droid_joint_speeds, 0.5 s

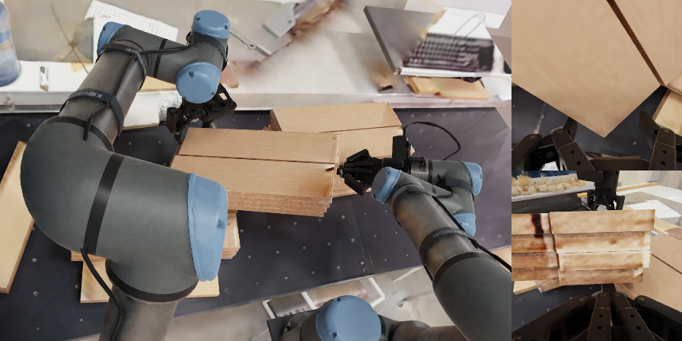R joints -121 -78 -134 -59 152 -92, 344 -385 250, 44 77 -47, 86 -50 0, 1. L joints -113 -115 -81 -79 85 139, 522 -89 168, -13 -5 -99, -31 95 -1, 74. Camera -100 216 1007, 47 -41 -78, -27 -91 32

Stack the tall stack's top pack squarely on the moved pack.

[0.07, 0.05, -0.08, 0.16, 0.00, 0.15, 0.99, 0.03, 0.01, -0.06, 0.04, 0.01, 0.05, 0.15]
